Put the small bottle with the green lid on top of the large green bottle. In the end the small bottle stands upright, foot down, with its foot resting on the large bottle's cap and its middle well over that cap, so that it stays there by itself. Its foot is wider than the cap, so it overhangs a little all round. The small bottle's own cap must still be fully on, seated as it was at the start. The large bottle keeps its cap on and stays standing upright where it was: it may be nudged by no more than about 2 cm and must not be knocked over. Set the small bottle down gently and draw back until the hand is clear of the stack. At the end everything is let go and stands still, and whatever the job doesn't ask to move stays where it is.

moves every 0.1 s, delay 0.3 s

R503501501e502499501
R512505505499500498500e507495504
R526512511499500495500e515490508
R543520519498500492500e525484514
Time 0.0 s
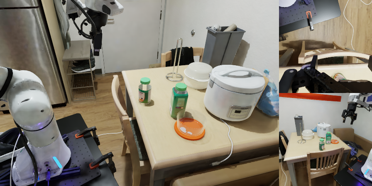C535 R454569425479596516475479595088e374517344

R557529526496499489500e535479520
R566537533495497487500e545476527
R572543540494495485500e552475533
R575548546495493483500e557476539
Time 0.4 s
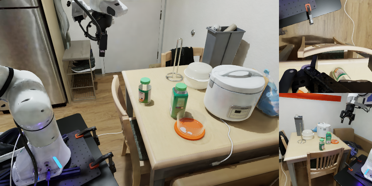C535 R464573429485598516475481595088e378514347

R574551551495491483500e561480543
R570553556496489483500e563484547
R563554560497487483500e563489549
R555554563499485484500e561494550
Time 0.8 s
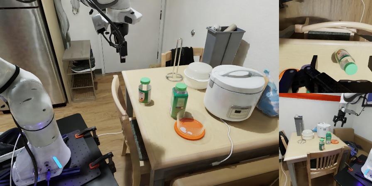C535 R484587441502599512469489594088e392508356

R545554564500484485500e558499550
R535551562501484487500e552503547
R526546557502485489500e546507543
R518539550502487491500e539508537
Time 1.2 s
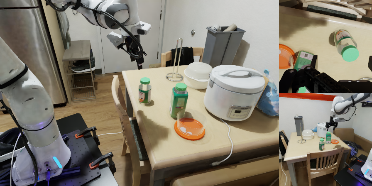C535 R500604458517598512455497589088e408505369

R513530540502489493500e530508529
R510519529502492495500e520506520
R508508517501495497500e512504512
R507500509501497498500
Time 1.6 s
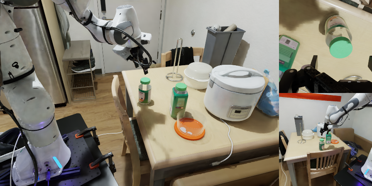C535 R505618473524596517443499582088e419506380

R506496505500498498500
R505495504
R504496503
R504497502
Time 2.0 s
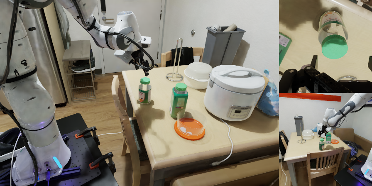C535 R506621476525595519441499581088e423508383

R503498502
R502499501
hold
hold
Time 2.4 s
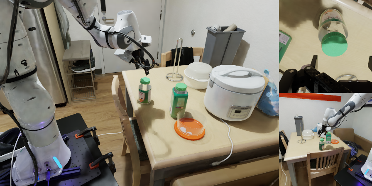C535 R507620477525595519440500580088e423508384

hold
R502506498
R502511495
R504519494
R504526494
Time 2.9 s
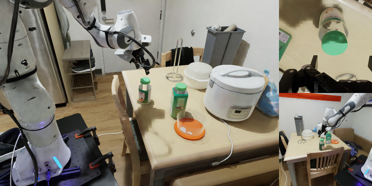C535 R507621477526595519440500580088e424508384

R502522495
R502522497
R503519498
R503517499
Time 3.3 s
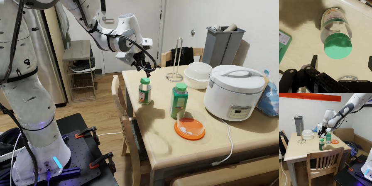C535 R509626476526595519440501580088e426509386

R502513498
R502511499
R502509500
R502509500
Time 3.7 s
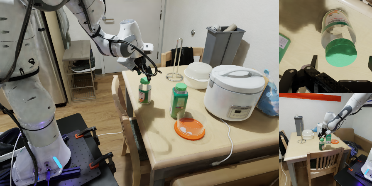C535 R510632476525595519439501579088e429510388

R502509501
R503509501
R503509501
R503506501
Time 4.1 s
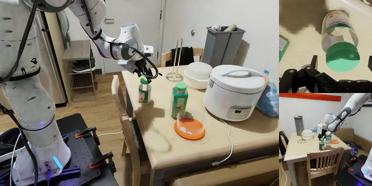C535 R510634476525595519438501579088e431511390

R502503501
hold
hold
hold
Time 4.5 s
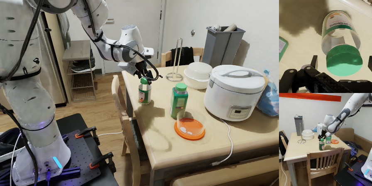C535 R511637477525595519438501579088e432512391

hold
hold
hold
hold
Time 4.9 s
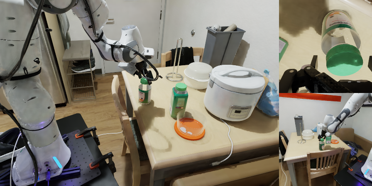C535 R511637477526595519439500580088e432512391

hold
R500500499500500500460
R500500499500500500460
R499500500500500500460
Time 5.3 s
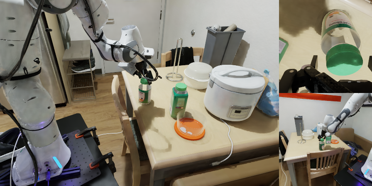C535 R511637477526595519440500580088e432512391

R499500500500500500460
R499500500500500500460
R499500500500500500460
R499500500500500500460
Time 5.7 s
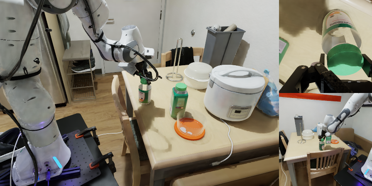C535 R511637477526595519440500580060e432512391

R499500500500500500460
hold
hold
hold
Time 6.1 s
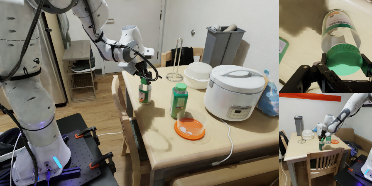C535 R511637477526595519440500580060e432512391

hold
R499492499
R499483499
R499465499
R499449498
R500432496
R499421494
R505418489
R510420485499498503490
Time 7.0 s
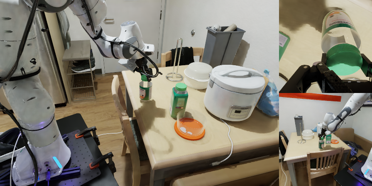C535 R512627478528594520441501581060e428510387

R522430478499498503490
R531439473500498504490
R535454472500498504490
R535465474500497504490
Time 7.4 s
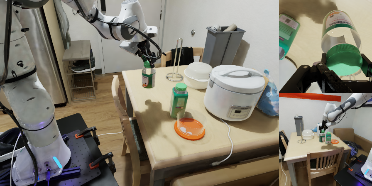C535 R517603474529594519442502581060e422507380

R532472478500497504490
R520481488500497504490
R517484492500497504490
R516487494500497505490
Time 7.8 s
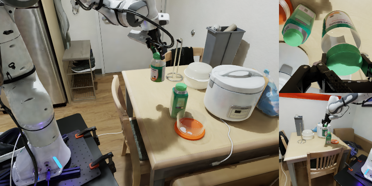C535 R530591464530594519442502582060e420506377

R517489494500497505490
R517489494501497505490
R512492497501497504490
R509493500501497504490
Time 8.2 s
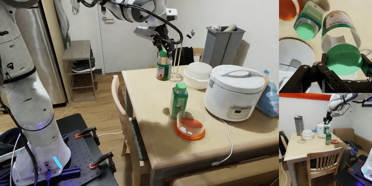C535 R535586460530594518442503582060e422506377

R506493501501497504490
R505493502501497504490
R505493501501497504490
R505494501501497505490
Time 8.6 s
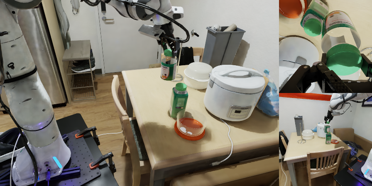C535 R540584458530594518442503582060e423507378

R505494500501496505490
R504495501501496504490
R502496503501497504490
R499498505501497504490
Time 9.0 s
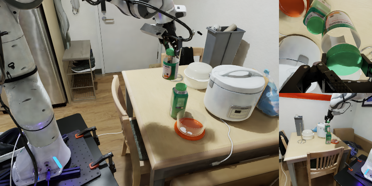C535 R542583456530594518442503582060e424507378

R498498506501497504490
R497498506501497504490
R497498505501497504490
R498498505501497503490
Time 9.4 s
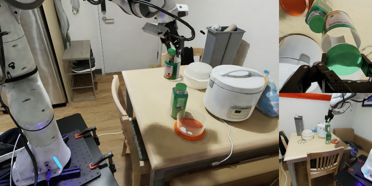C535 R543582456530594518442503582060e425507378

R499499504501498502490
R499500503
R499501502
hold
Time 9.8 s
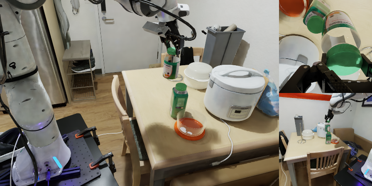C535 R543582457527594519440501580060e426507378

hold
hold
hold
R508499493
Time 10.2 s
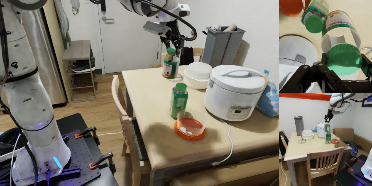C535 R543582457526595520440500580060e426507379

R517500488
R527500481
R532500478
R528501483
R526502485
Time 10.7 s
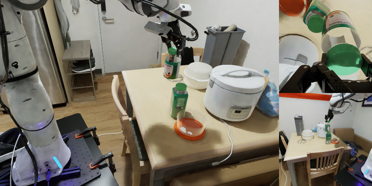C535 R546582455526594520440500580060e427508379

R522502489
R517502492
R514505493
R510508495
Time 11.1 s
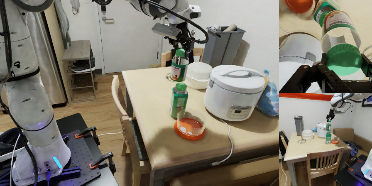C535 R553582449526594520440500580060e431509380

R507508496
R506508497
R505508498
R505507498
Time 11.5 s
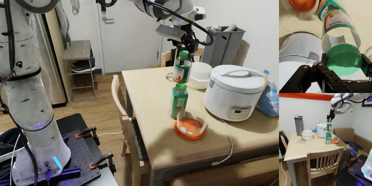C535 R556584448526595519440500580060e433509381

R505507499
R505507499
R505507499
R505506498
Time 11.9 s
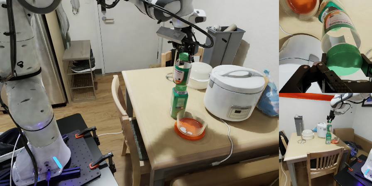C535 R556586448525595519440500580060e434510381

R505505498
R505503498
R505502499
R505502499
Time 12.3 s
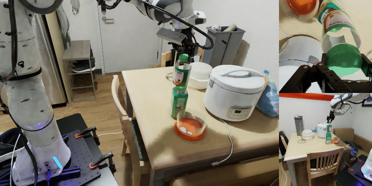C535 R556587448524595519440500580060e434510382

R505502499
R503502499
R501502499
hold
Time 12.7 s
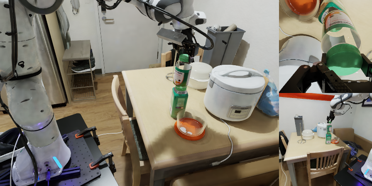C535 R557587448525595519440500580060e434510382

R498500501
R497500501
R497500500
R497500500
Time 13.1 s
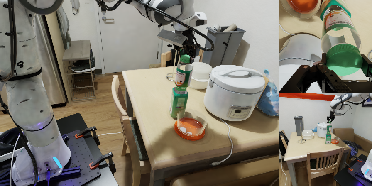C535 R558588447526595519440500580060e434510382

R497500499
R498500499
R498500499
R498500499
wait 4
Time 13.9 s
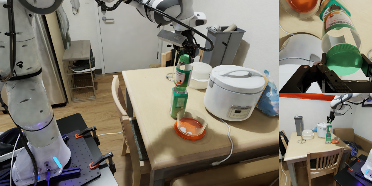C535 R557588447526594520440500580060e434510381

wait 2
R500500500500500500528
R500500500500500500528
R500500500500500500528
R501499500500500500521
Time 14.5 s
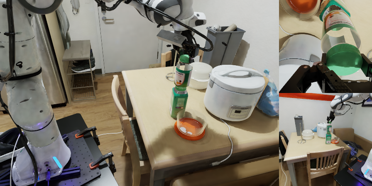C535 R557588447526595520440500580060e434510381

R501498500500500500512
R501498500
R501498500
R501498500
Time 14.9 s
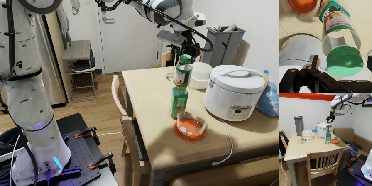C535 R557588447526595520440500580088e434510381

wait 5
R499491499
R496483497
R491468493
R485456490
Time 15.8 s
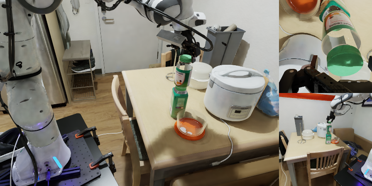C535 R557588447526594520440500580088e433510381

R481443486
R478435483
R480441484
R483451485
